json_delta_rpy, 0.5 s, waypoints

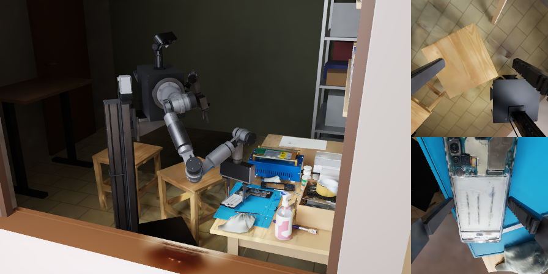R 303 -497 34, -1 0 -100, 58 -81 0, 73. L 469 392 124, 26 -2 -97, -3 -100 1, 92. Base. Head -45 48. Camera -350 -1934 899, 31 89 -34, 94 -33 0

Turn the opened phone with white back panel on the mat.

{"right": {"position": {"x": -2.5, "y": 14.3, "z": -6.9}, "rotation": {"roll": 0.0, "pitch": -0.4, "yaw": 15.6}, "grip": 0.67}, "left": {"position": {"x": -0.1, "y": 0.2, "z": -0.1}}, "head": {"pan": 0.1, "tilt": 0.0}}
